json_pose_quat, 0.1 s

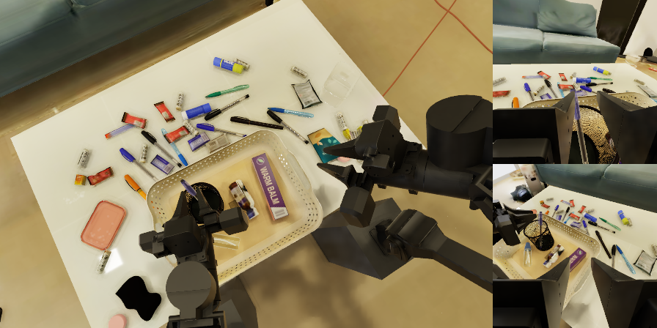R 214 -122 222, 62 47 -62, 56 -83 -7, 26. L 292 114 146, 91 -30 -28, -26 -95 15, 27. Camera 178 60 651, 22 -13 -97, -50 -86 0
{"right": {"position": [0.214, -0.122, 0.222], "rotation": [0.157, -0.866, -0.248, -0.406], "gripper": 0.026}, "left": {"position": [0.292, 0.114, 0.146], "rotation": [0.139, 0.798, -0.064, 0.583], "gripper": 0.027}}

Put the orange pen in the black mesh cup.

{"right": {"rotation": [0.157, -0.865, -0.249, -0.405]}, "left": {"position": [0.292, 0.114, 0.147], "rotation": [0.139, 0.797, -0.064, 0.584]}}
